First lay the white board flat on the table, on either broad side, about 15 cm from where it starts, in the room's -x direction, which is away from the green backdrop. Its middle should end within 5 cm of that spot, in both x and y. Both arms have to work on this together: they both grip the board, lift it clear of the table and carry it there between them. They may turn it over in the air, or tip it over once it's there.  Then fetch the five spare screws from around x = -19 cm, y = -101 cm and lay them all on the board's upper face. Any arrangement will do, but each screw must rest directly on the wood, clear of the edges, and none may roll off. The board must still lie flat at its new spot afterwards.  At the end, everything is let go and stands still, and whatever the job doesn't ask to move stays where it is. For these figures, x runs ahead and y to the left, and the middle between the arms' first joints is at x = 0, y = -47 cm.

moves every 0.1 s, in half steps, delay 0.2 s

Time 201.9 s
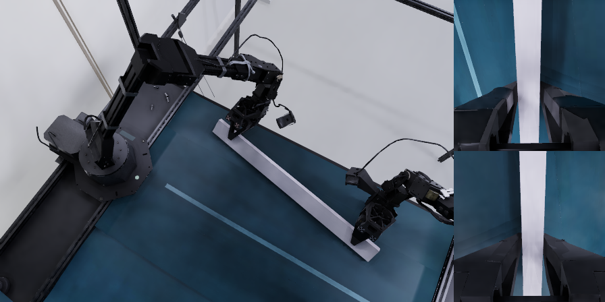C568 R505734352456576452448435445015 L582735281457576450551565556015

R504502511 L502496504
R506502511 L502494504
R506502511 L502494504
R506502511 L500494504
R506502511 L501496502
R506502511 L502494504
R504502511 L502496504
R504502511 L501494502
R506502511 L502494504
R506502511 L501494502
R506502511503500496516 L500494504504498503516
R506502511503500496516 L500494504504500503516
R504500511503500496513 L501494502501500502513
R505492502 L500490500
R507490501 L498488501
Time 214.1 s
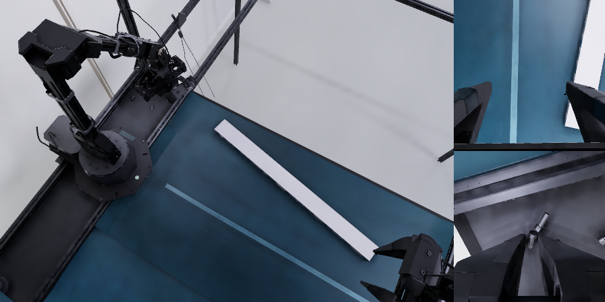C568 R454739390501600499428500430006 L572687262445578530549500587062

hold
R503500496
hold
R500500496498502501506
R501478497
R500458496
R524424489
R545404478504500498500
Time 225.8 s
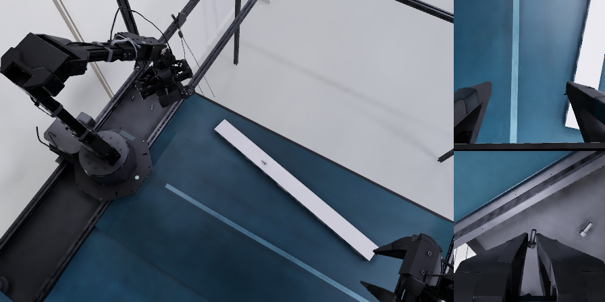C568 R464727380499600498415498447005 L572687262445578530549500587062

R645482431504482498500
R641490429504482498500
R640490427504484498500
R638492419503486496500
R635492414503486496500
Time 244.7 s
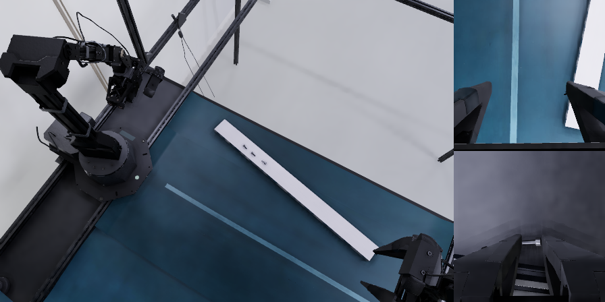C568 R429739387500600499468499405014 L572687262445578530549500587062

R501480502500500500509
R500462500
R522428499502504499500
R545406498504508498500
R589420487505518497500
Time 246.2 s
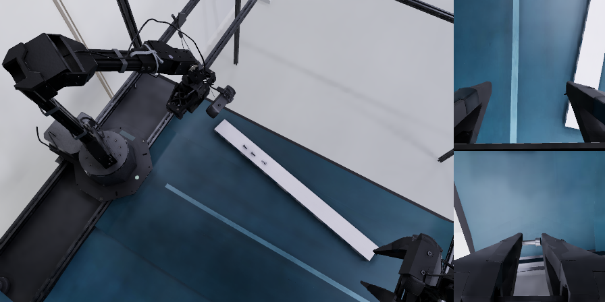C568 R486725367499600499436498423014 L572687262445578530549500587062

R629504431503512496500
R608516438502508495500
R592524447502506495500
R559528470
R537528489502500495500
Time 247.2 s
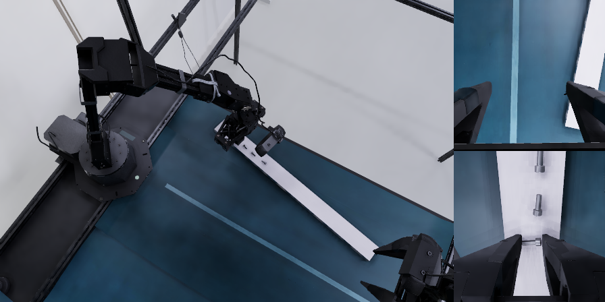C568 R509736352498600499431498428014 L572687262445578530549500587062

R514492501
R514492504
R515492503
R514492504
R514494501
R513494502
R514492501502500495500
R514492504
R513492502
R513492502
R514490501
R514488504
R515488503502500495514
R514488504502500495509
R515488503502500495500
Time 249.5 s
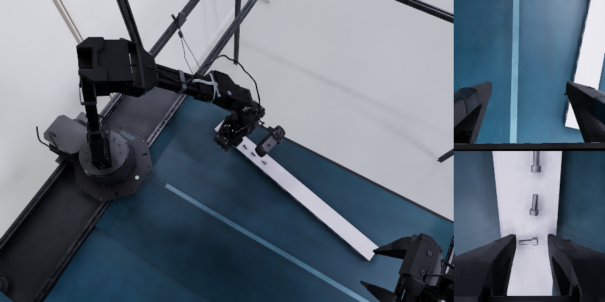C568 R507735351494600498431495428023 L572687262445578530549500587062

R414438580511496499500
R394458586510496501500
R382472581511496503500
R378482577512496505500
R375484571515496506500
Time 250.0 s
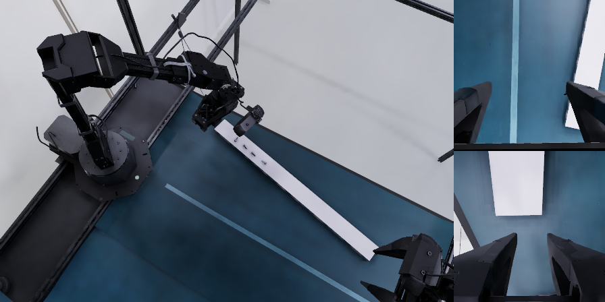C568 R485726367491599504433496426023 L572687262445578530549500587062

R374488570515496506500
R370490567515494506500
R369492565517494506500
R369492565518494508500
R371494569516496509500
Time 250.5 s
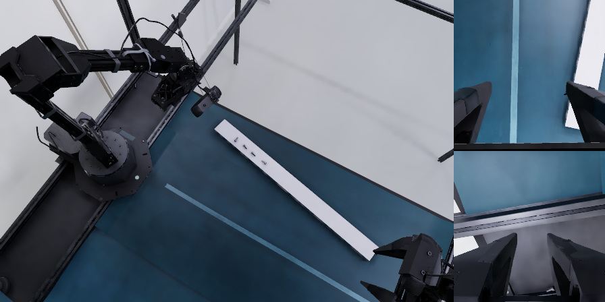C568 R459725381485598512435499424023 L572687262445578530549500587062

R381496566514496508500
R390500561513496507500
R418508545509498504500
R441514535505498502500
R471512518
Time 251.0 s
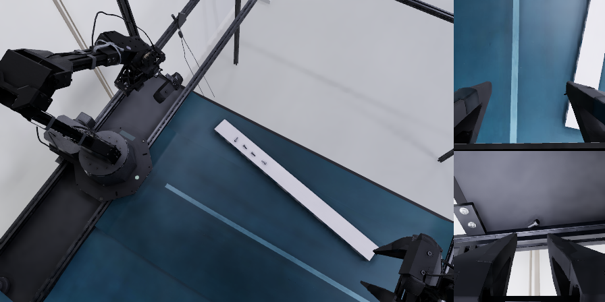C568 R433726395479596521438503422023 L572687262445578530549500587062

R489506509
R497500504
hold
hold
R497510504
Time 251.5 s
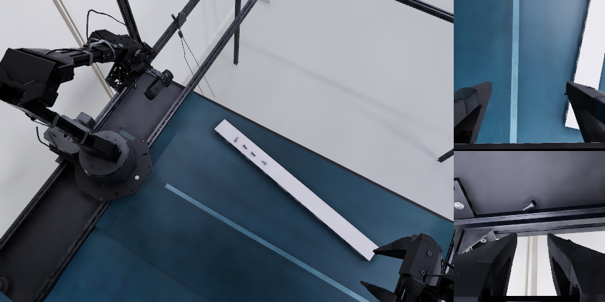C568 R430727396479595521438503422023 L572687262445578530549500587062

R497530504
R498536501
R498522501
R498508501
hold
hold
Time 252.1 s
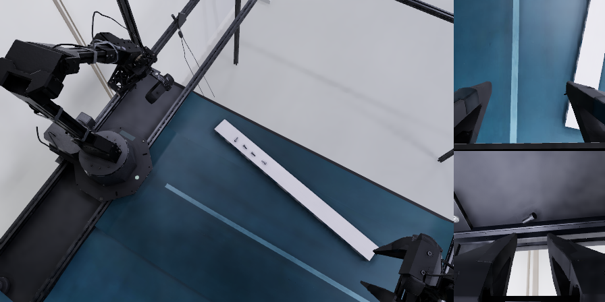C568 R430732397479595521437503422023 L572687262445578530549500587062

hold
R500512500498498501500
R502528499496498500500
R504532500
R502532499496500500500
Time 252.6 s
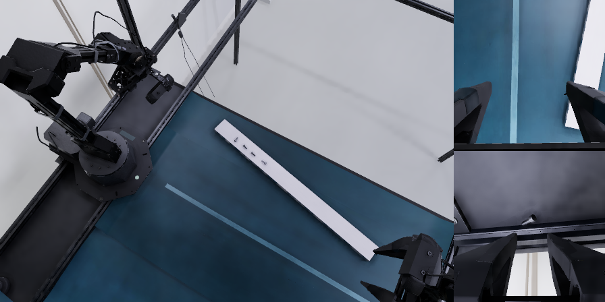C568 R430735397478596519438502421023 L572687262445578530549500587062

R502522499
R500514500
R501508502
R501508502
R500504500500500500495
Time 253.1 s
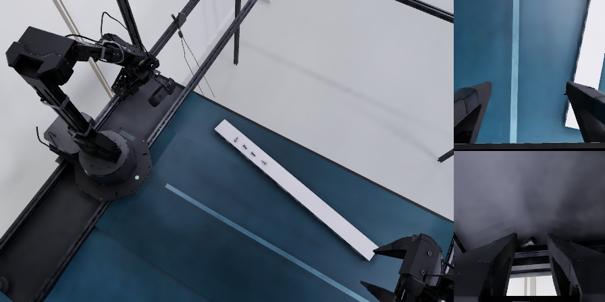C568 R431739396478596518438500421023 L572687262445578530549500587062

R500502500500500500495
R499500503500500500495
R500500500500500500495
R500500500500500500495
R500500500500500500495
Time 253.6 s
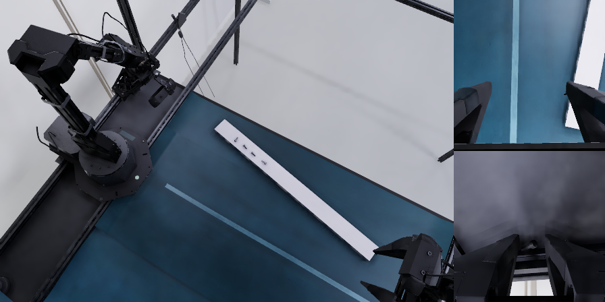C568 R431739397478596518438500422017 L572687262445578530549500587062

R500500500500500500495
R501500502500500500495
R501500502500500500495
R501500502500500500495
R501500502500500500495
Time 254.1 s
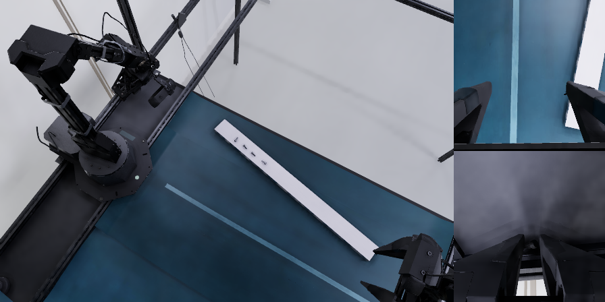C568 R430739397478596518438500422009 L572687262445578530549500587062

R503500501500500500495
R503500501500500500495
R501490502502500499509
R501482502
R501470502504500500500
R500460504506502499500
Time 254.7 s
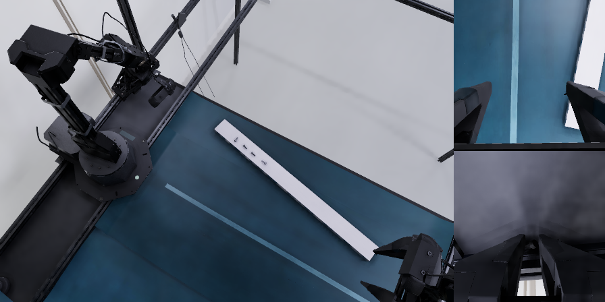C568 R430739396478596517438500421009 L572687262445578530549500587062

R498460505506504499500
R496464505506502499500
R496476505
R500488504
R502494504
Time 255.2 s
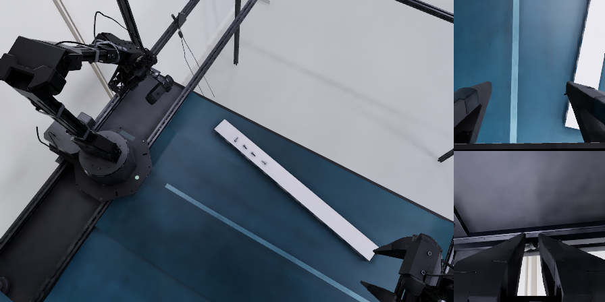C568 R430733397478595520438502422009 L572687262445578530549500587062

R502494504
R502494504
R502494504
R502494504
R501496502
R501496502
R501496502
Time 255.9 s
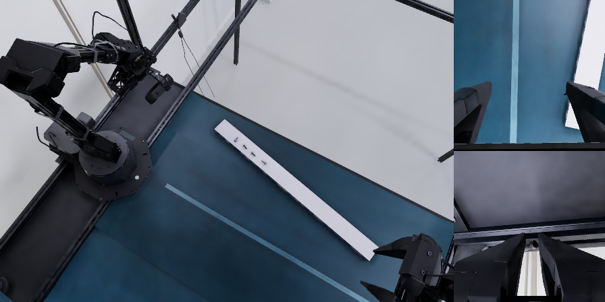C568 R430732397478595521438503422009 L572687262445578530549500587062

R501496502
hold
hold
R501496502
R501496502
R501498502
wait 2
R505480502
R507462496
R547454481502502499500
R586456466502504499500
R624470452501508497500
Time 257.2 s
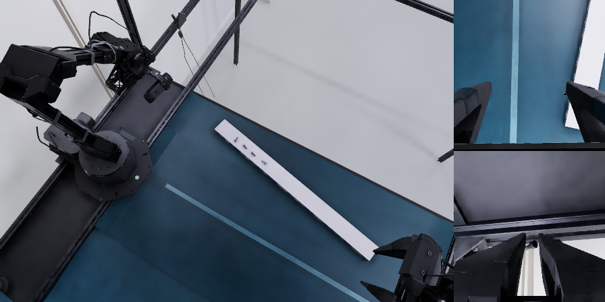C568 R431728394478595520438502421009 L572687262445578530549500587062

R636482445499508498500
R642490442499508498500
R642494442498508501500
R644496443497508499500
R643498441497506499500
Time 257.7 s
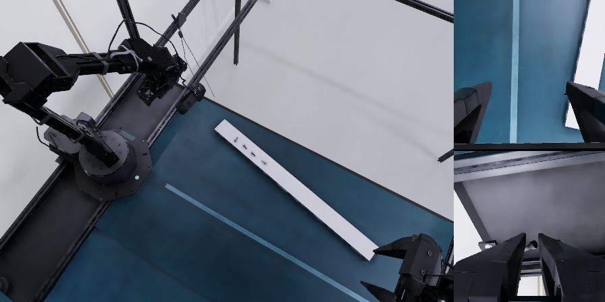C568 R459724382479596520435502424009 L572687262445578530549500587062

R643498437499506498500
R642500431
R637504429499506498500
R630508426
R612518434
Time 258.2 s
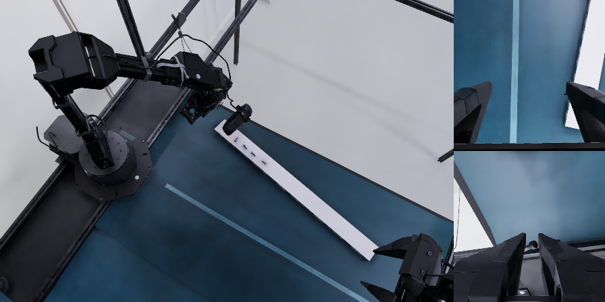C568 R491725366479596519432500427009 L572687262445578530549500587062

R594528439
R559534463
R532536480
R519526494
R515516498
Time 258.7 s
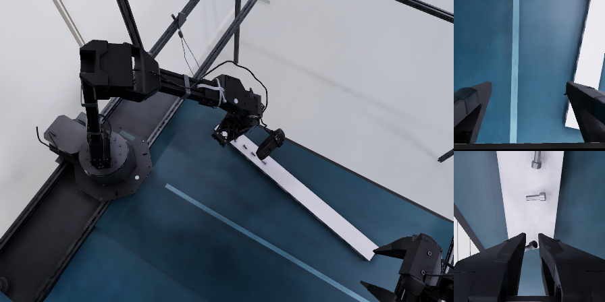C568 R504732356479596519431499428009 L572687262445578530549500587062

R513504499
R509498500
R511496499
R511494499
R509496500
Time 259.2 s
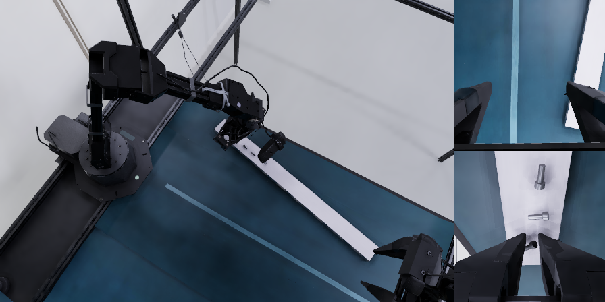C568 R504734356479596518431499427009 L572687262445578530549500587062

R509496500
R509494500
R509496500
R509496500
R509496500
R509496500
R507496501
R509496500
R509496500
R509498500
R509502500
R509502500501500497517
R509500500501500497517
R507498501501500497510
R507498501
R507498501
R506498499
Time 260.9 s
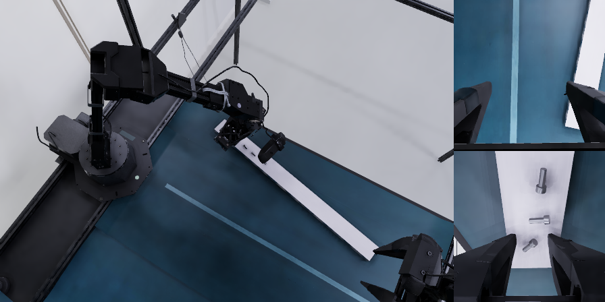C568 R505735356479596518431499427024 L572687262445578530549500587062

R506496499
R506474499
R507450501
R523418487496500493508
R541394475492500486508
R557394455486500478517
R569400439483502473513
R573412434482502471519
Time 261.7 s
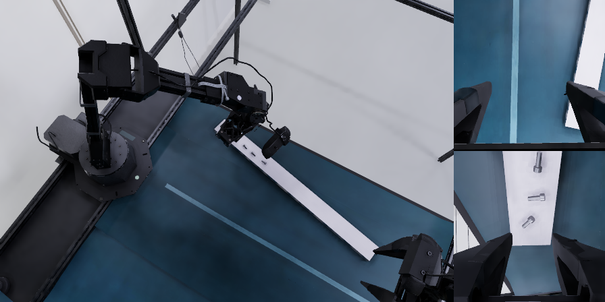C568 R508722353481597514432497427037 L572687262445578530549500587062

R570420436482502471513
R560432447485502476513
R552440458487500480507
R536456473492500486500
R522468486496502489500
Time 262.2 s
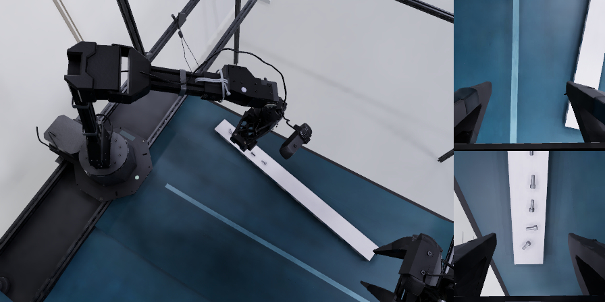C568 R519710341495600501432497427061 L572687262445578530549500587062

R512476493500502491500
R513478495500502491500
R512478493501502493500
R511478494501502493500
R513478495500502491500
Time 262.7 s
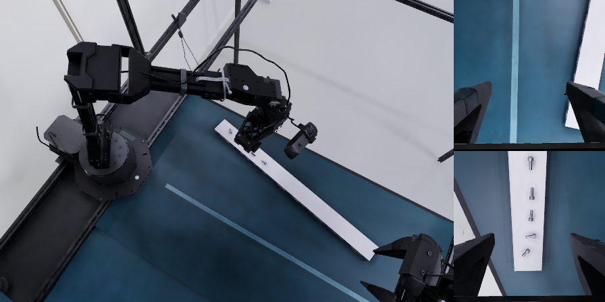C568 R521709340496600500432497427061 L572687262445578530549500587062

R511478496501500493500
R511478496500500491500
R511478496500500491500
R511478496501500493500
R510478497501500493500
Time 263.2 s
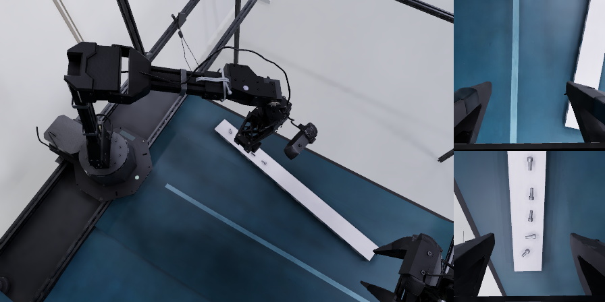C568 R521709340497600500432497427061 L572687262445578530549500587062

R511478496501502493500
R511478496501502493500
R511478496501500493500
R511478496500500491500
R511478496500500491500
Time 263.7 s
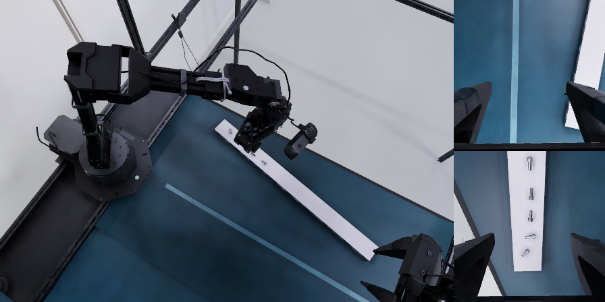C568 R521709340496600499432497427061 L572687262445578530549500587062

R511478496501500493500
R512478498501500493500
R511478496501502493500
R511478496501502493500
R511478496501500493500
R510480497501500493500
R512478498500500491500
R514478497500502491500
done
